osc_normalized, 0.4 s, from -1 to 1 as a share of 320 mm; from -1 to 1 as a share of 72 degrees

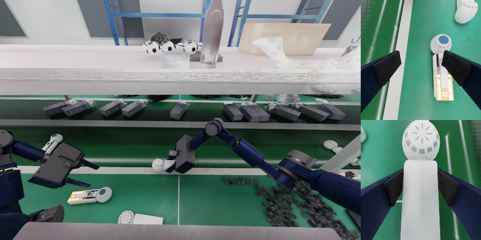R 465 55 78, 2 57 -82, 100 1 3, 50. L 396 404 91, 6 -58 -81, -100 -8 -1, 76. Base. Camera 114 0 636, 79 1 -61, 1 -100 1

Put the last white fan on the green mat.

[-0.113, 0.089, 0.000, 0.003, 0.001, -0.024, 0.80, 0.000, 0.000, 0.000, 0.000, 0.000, 0.000, -0.77, 0.000, 0.000, 0.000]
